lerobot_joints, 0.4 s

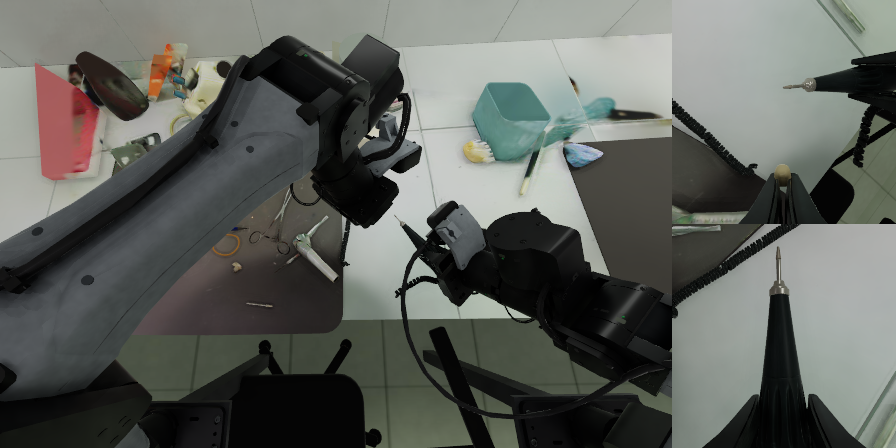R joints 41 84 41 -8 -1 -1, 274 -97 83, 47 43 -78, 68 -74 0, 25. L joints -38 125 116 -72 23 5, 317 6 141, -14 -39 -91, -68 -63 37, 6. Camera 177 66 534, 31 -2 -95, -1 -100 1
{"right_j1.pos": 41.1, "right_j2.pos": 84.1, "right_j3.pos": 41.3, "right_j4.pos": -8.0, "right_j5.pos": -0.7, "right_j6.pos": -1.2, "right_grip.pos": 26, "left_j1.pos": -38.0, "left_j2.pos": 125.1, "left_j3.pos": 115.7, "left_j4.pos": -72.3, "left_j5.pos": 23.1, "left_j6.pos": 5.2, "left_grip.pos": 6}

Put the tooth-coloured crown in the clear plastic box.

{"right_j1.pos": 42.2, "right_j2.pos": 82.6, "right_j3.pos": 44.1, "right_j4.pos": -8.0, "right_j5.pos": -1.4, "right_j6.pos": -1.6, "right_grip.pos": 0, "left_j1.pos": -37.9, "left_j2.pos": 125.3, "left_j3.pos": 116.2, "left_j4.pos": -72.1, "left_j5.pos": 24.7, "left_j6.pos": 4.9, "left_grip.pos": 2}
